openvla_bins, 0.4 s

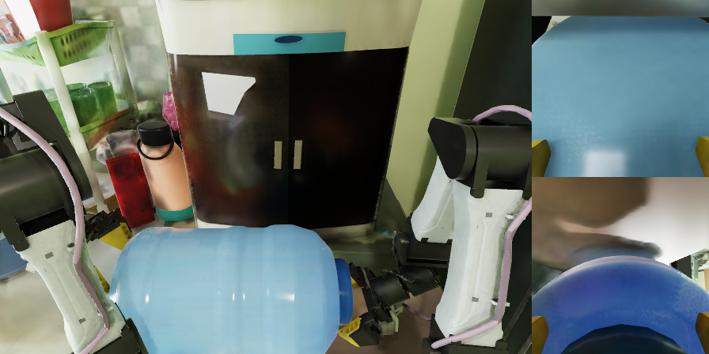R 147 264 664, -81 49 32, 0 55 -84, 94. L -268 162 596, 56 71 41, 1 -51 86, 94. Camera 645, -3 -85 -52

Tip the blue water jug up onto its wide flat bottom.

126 99 111 128 127 134 255 134 127 124 122 135 115 255
